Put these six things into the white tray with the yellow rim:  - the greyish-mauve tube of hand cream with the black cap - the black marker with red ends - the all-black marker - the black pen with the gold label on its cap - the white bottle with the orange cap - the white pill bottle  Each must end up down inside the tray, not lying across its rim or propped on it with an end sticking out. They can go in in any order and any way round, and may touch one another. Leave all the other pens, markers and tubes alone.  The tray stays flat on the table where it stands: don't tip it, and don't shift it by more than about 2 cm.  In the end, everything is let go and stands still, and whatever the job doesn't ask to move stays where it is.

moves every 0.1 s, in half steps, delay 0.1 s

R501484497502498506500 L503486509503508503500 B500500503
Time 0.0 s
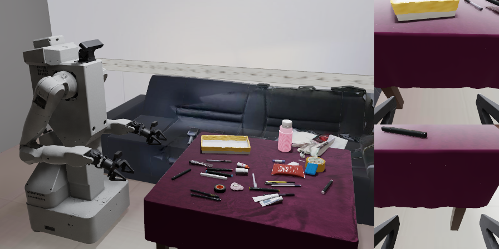C520 R429719651589536471468501405089e281709705 L468717762588534467466498406089e317708813 E500540

R503474497502496512500 L505472521506516504500
R507458491503496514500 L511458530508520504500
R509454490502494512500 L513456531510518503500
R508456493502494512500 L511460524508520504500
R506460494503494514500 L511460524506520504500
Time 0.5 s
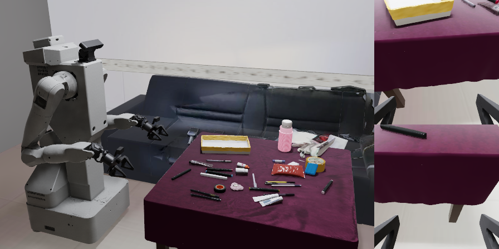C520 R430711649584548474471500404089e286711700 L469709767580540456452500413089e324708825 E500540

R506460494503496514500 L511462526508520504500
R508458493502496512500 L513460530510520503500
R508458493502494512500 L509460525508520504500
R507460491503494514500e476444222 L509460526508520504500
R502460489501492521500e482418184 L509462526508520506500e559472583
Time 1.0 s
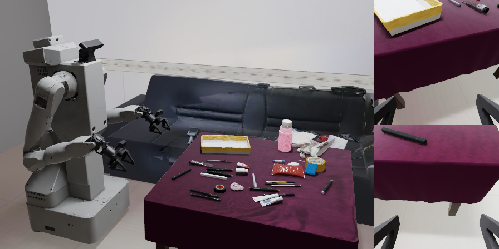C520 R431702646581554477472501404089e291712686 L471701773569546445437501422089e336705841 E500540

R500454489503492527500e501398171 L512462528508520506500e563464588
R499446485502490531500e519376158 L512460528510520503500
R500436481502490535500e539354153 L513460530510520503500
R496432478504490541500e552338159 L509464526508520506500
R494430477503490545500e564324170 L509466526508520506500e558442581
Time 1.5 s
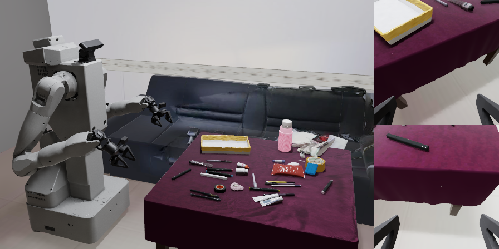C520 R433697646579558481475503403089e291706659 L472691778556553436424502435089e350696859 E500540

R491426474502490548500e576312185 L513464530510518505500e560432585
R487422469501490551500e580276179 L511462530510520505500e559426583
R485418465500490553500e586190149 L509462533510522505500
R482416462500490555500e590150159 L509466531510520505500
R477412453500492559500e592126177 L510466528508520506500
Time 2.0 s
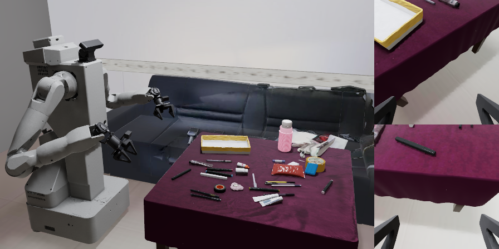C520 R437689648577563488481505402089e298694632 L475681785542559431414502449089e363681876 E500540

R471410442499496562500e592108200 L509464526508520506500e550412565
R466404427497498565500e588098225 L510464528508520506500e548404564
R458400411499502568500e581094253 L509464531511520507500e548400559
R452412400495508565500e561124288 L505478521508514506500e532436536
R446424394496514561500e543152315 L503494509504504501500
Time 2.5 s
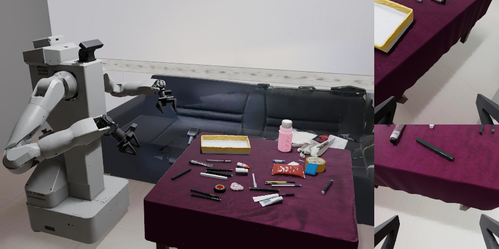C520 R441682655573569498493505400089e308677612 L477673791529565430407501462089e372666886 E500540

R441432387495518557500e526176340 L496504501
R438438380493520553500e511204363 L496504499
R436446378494524549500e499230384
R438450380494524542500e489260402
R440456385494526538500e480288420
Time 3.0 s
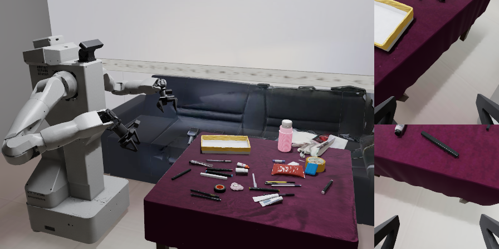C520 R441679654565576500496504400089e314659600 L477674790529565429407500462089e374664888 E500540

R445460392494524532500e476320437
R451466403497522527500e473352452
R460470417497520520500e473382465
R472474433496516514500e477416476
R484480455496512508500e485448486
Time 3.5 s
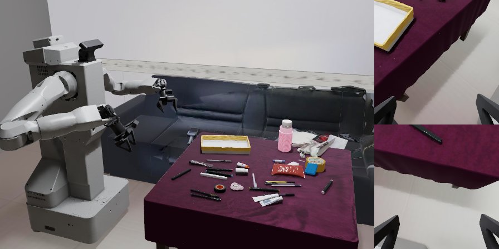C520 R434675644554584494487501401089e313642593 L477674790529565430407500462089e374664888 E500540

R496488476498506501500
R500496494
R494508500e498506501
R495508498
R494512500
